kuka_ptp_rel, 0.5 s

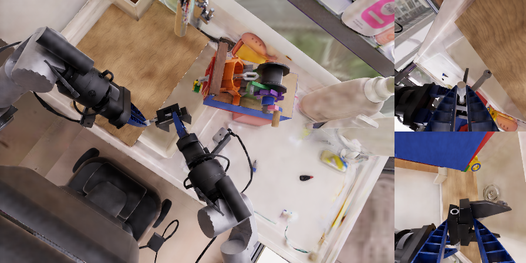R joints -4 -58 22 -132 -71 32 -38, 342 -55 109, 48 76 -44, -4 -48 -88, 42. L joints -17 31 -10 -129 71 88 -102, 284 22 94, 7 -73 -68, 59 58 -55, 14. Camera 249 -71 743, 15 -8 -98, 56 -81 15

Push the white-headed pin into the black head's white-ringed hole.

R: GRIP(0.0)
L: PTP_REL {A1 -2.77, A2 -0.88, A3 -0.81, A4 2.13, A5 -0.49, A6 0.21, A7 -0.66}
L: GRIP(0.0)
